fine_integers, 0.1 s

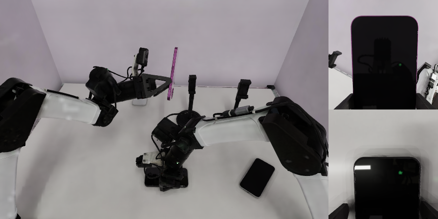R 230 10 15, -1 34 -94, 100 0 -1, 87. L 352 -1 319, 2 -97 26, -80 14 58, 71. Camera -170 4 676, 75 1 -67, 2 -100 1
22998,999,1491,-20308,-20230,-3434,8703,35176,-132,31897,12188,-5901,8034,7069

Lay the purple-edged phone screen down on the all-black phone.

24490,-2292,7923,-19697,-17565,-5285,8830,35176,-132,31897,12188,-5901,8034,4978
